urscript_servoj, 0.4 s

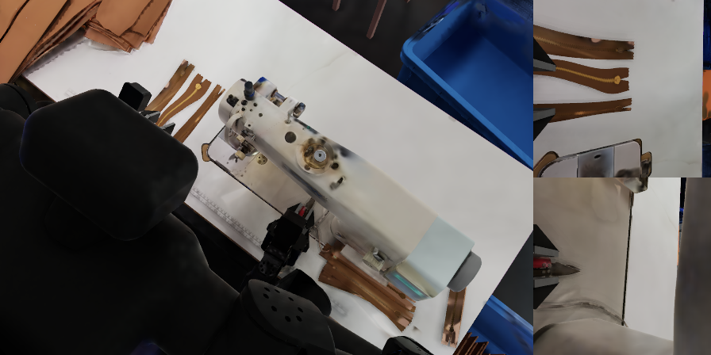R joints -31 -55 109 -117 -50 -25 -70, 263 -148 18, 83 11 -55, 13 -99 0, 20. L joints 46 52 -16 -143 51 19 52, 227 210 57, 68 0 -73, 0 -100 0, 36. Camera 49 -217 1093, 21 16 -97, 62 -79 0
servoj([-0.5431, -0.9623, 1.9109, -2.0446, -0.8648, -0.4401, -1.2183]) # right
rq_move(208) # right
servoj([0.8040, 0.9087, -0.2866, -2.4981, 0.8849, 0.3360, 0.8996]) # left
rq_move(170) # left

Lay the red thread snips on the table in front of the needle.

servoj([-0.5406, -0.9641, 1.9093, -2.0431, -0.8610, -0.4413, -1.2139]) # right
rq_move(240) # right
servoj([1.1075, 1.0298, -0.0138, -2.6142, 0.9432, 0.2362, 0.8802]) # left
rq_move(169) # left
